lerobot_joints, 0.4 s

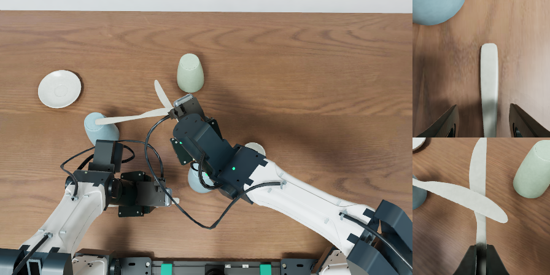R joints 53 93 62 -11 16 15, 313 77 167, 65 40 -65, 50 -86 -2, 10. L joints -5 75 27 -36 30 85, 177 154 30, 5 -50 -86, -100 -1 -6, 40. Camera 28 35 899, 34 -1 -94, 0 -100 1
{"right_j1.pos": 52.5, "right_j2.pos": 92.7, "right_j3.pos": 61.8, "right_j4.pos": -10.6, "right_j5.pos": 15.6, "right_j6.pos": 15.5, "right_grip.pos": 11, "left_j1.pos": -5.2, "left_j2.pos": 75.2, "left_j3.pos": 27.1, "left_j4.pos": -36.1, "left_j5.pos": 30.3, "left_j6.pos": 84.9, "left_grip.pos": 44}

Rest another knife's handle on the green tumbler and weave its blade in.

{"right_j1.pos": 52.5, "right_j2.pos": 92.7, "right_j3.pos": 61.8, "right_j4.pos": -10.6, "right_j5.pos": 15.6, "right_j6.pos": 15.5, "right_grip.pos": 0, "left_j1.pos": -5.3, "left_j2.pos": 79.9, "left_j3.pos": 26.5, "left_j4.pos": -34.9, "left_j5.pos": 30.0, "left_j6.pos": 84.8, "left_grip.pos": 45}
